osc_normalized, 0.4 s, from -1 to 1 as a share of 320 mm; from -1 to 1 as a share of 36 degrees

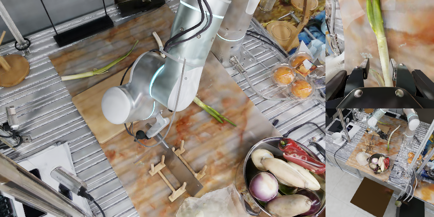R 258 148 62, -71 -13 -70, 70 0 -71, 39. Camera 623 546 990, -24 -39 -89, -88 48 2

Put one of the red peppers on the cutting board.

[0.020, 0.003, 0.061, 0.008, -0.007, 0.003, -0.08]
